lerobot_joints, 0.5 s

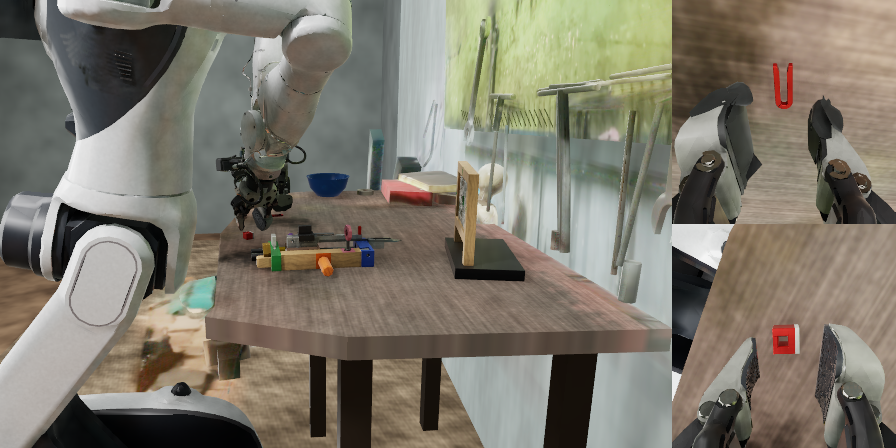R joints 1 -96 -37 -97 -18 -6 28, 156 160 32, -22 44 -87, 89 46 1, 37. L joints -38 -49 97 -119 120 -12 -1, 222 376 29, 0 -1 -100, -17 99 -1, 31. Camera 214 -1083 336, 10 97 -24, 99 -11 0
{"right_j1.pos": 0.9, "right_j2.pos": -95.9, "right_j3.pos": -37.4, "right_j4.pos": -96.7, "right_j5.pos": -17.6, "right_j6.pos": -6.1, "right_j7.pos": 28.0, "right_grip.pos": 31, "left_j1.pos": -37.6, "left_j2.pos": -49.3, "left_j3.pos": 97.1, "left_j4.pos": -119.3, "left_j5.pos": 120.1, "left_j6.pos": -11.5, "left_j7.pos": -0.7, "left_grip.pos": 26}

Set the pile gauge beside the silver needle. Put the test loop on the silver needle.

{"right_j1.pos": -0.9, "right_j2.pos": -96.8, "right_j3.pos": -38.6, "right_j4.pos": -94.3, "right_j5.pos": -18.6, "right_j6.pos": -7.3, "right_j7.pos": 26.8, "right_grip.pos": 22, "left_j1.pos": -33.8, "left_j2.pos": -48.8, "left_j3.pos": 95.3, "left_j4.pos": -117.4, "left_j5.pos": 120.1, "left_j6.pos": -11.6, "left_j7.pos": -2.2, "left_grip.pos": 17}
